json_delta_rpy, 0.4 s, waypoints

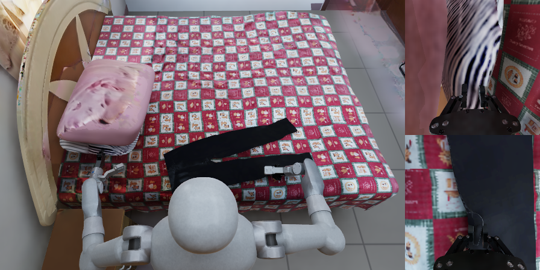R 391 -431 25, 25 35 -90, 97 -5 25, 12. L 525 551 112, 92 7 -37, -38 6 -92, 19. Camera -81 10 1393, 48 -3 -88, -5 -100 0

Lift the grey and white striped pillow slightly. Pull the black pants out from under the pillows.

{"right": {"position": {"x": 6.2, "y": -20.5, "z": 4.8}, "rotation": {"roll": 0.2, "pitch": -0.8, "yaw": -0.2}, "grip": 0.00}, "left": {"position": {"x": -0.1, "y": 0.0, "z": -0.2}, "rotation": {"roll": 0.0, "pitch": 0.0, "yaw": -0.1}, "grip": 0.00}}
